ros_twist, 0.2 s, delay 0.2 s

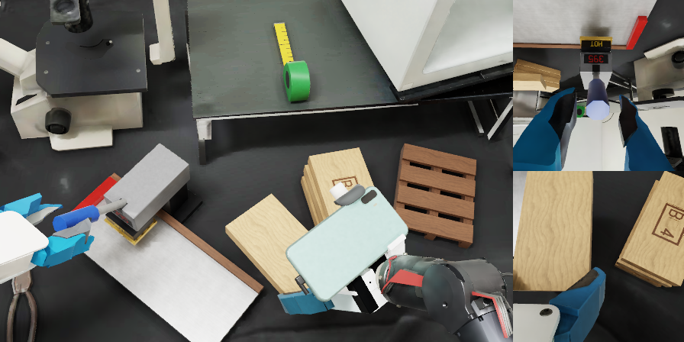R 271 -167 133, 46 27 -84, 51 -86 0, 97. L 376 166 205, 54 -52 -66, 69 72 1, 40. Camera 3 5 918, 50 -12 -85, -15 -99 6

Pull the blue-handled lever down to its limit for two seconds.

right_twist: {linear: {x: -0.013, y: 0.174, z: -0.121}, angular: {x: 0.01, y: 0.01, z: 0.26}}
right_gripper: {position: 0.075}
left_twist: {linear: {x: 0.000, y: 0.000, z: 0.000}, angular: {x: 0.00, y: 0.00, z: 0.00}}
left_gripper: {position: 0.042}
